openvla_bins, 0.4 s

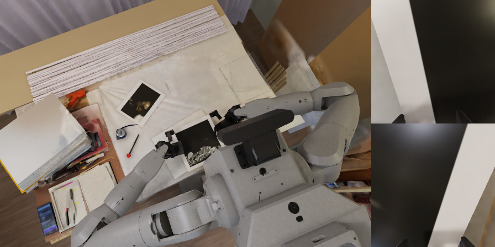R 179 57 1183, -33 50 80, 71 -44 56, 34. L -28 144 1164, 37 12 92, 89 -32 -32, 33. Camera 1228, 1 -26 -97

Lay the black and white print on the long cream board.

170 114 128 128 129 128 93 170 113 129 128 128 128 94
